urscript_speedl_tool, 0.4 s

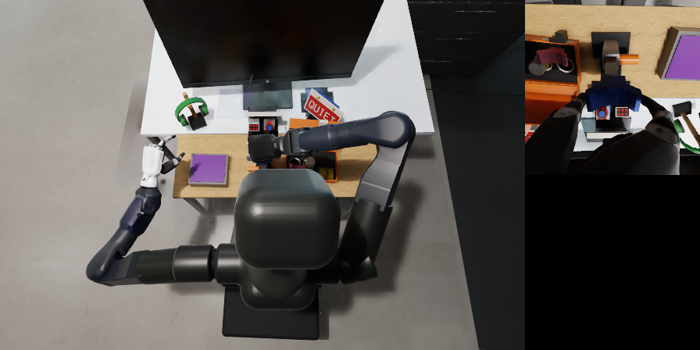R -14 917 366, -1 97 25, -100 -1 -2, 65, tips 17 79 174, 18 157 187, 0 92 117, -19 97 119, -36 103 117. L -304 892 402, 69 28 66, -26 -77 59, 59, tips -5 83 166, -4 157 177, 10 97 113, 24 100 112, 41 104 109. Camera 1138, -1 95 31, 100 1 0

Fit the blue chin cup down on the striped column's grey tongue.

speedl(in_tool([0.005, -0.004, 0.004, 0.00, 0.00, 0.00]), a=5) # right
rq_move(201) # right
set_thumb([0.000, 0.000, 0.000]) # right
set_index([0.000, 0.000, 0.000]) # right
set_middle([0.000, 0.000, 0.000]) # right
set_ring([0.000, 0.000, 0.000]) # right
set_little([0.000, 0.000, 0.000]) # right
speedl(in_tool([0.000, 0.000, 0.000, 0.00, 0.00, 0.00]), a=5) # left
rq_move(88) # left
set_thumb([0.000, 0.000, 0.000]) # left
set_index([0.000, 0.000, 0.000]) # left
set_middle([0.000, 0.000, 0.000]) # left
set_ring([0.000, 0.000, 0.000]) # left
set_little([0.000, 0.000, 0.000]) # left
